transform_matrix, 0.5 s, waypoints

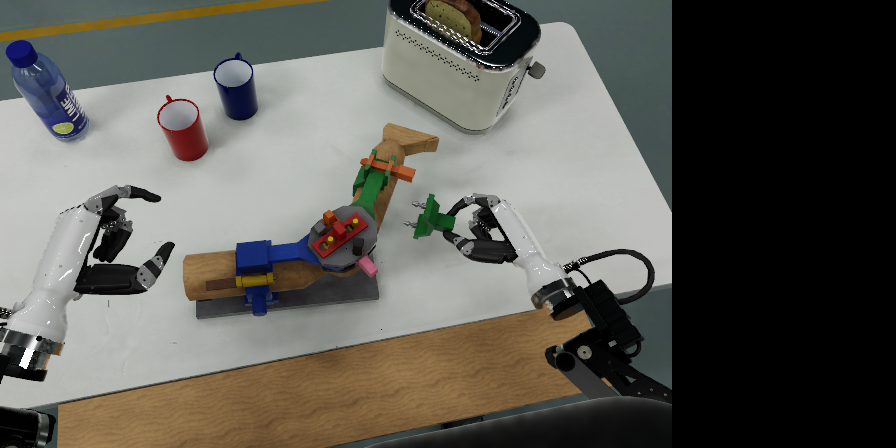R 442 -191 149, 40 91 7, 90 -41 15, 19, tips -58 126 175, -65 171 193, -64 126 142, -82 132 131, -102 138 120. L 412 169 320, 23 -96 -18, 88 12 45, 45, tips 19 118 184, 20 198 193, 28 136 142, 50 141 136, 71 145 129. Camera 98 30 867, 46 -8 -89, -17 -99 0
right matrix: -0.169 0.900 0.402 0.442 -0.006 -0.408 0.913 -0.191 0.986 0.152 0.074 0.149; gripper: 0.019; thumb: -0.058 0.126 0.175; index: -0.065 0.171 0.193; middle: -0.064 0.126 0.142; ring: -0.082 0.132 0.131; little: -0.102 0.138 0.120
left matrix: 0.412 0.882 0.227 0.412 0.261 0.124 -0.957 0.169 -0.873 0.454 -0.179 0.320; gripper: 0.045; thumb: 0.019 0.118 0.184; index: 0.020 0.198 0.193; middle: 0.028 0.136 0.142; ring: 0.050 0.141 0.136; little: 0.071 0.145 0.129

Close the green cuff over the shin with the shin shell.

right matrix: -0.140 0.897 0.420 0.458 -0.001 -0.424 0.906 -0.205 0.990 0.126 0.060 0.128; gripper: 0.000
left matrix: 0.407 0.876 0.256 0.413 0.211 0.183 -0.960 0.187 -0.888 0.445 -0.111 0.326; gripper: 0.051
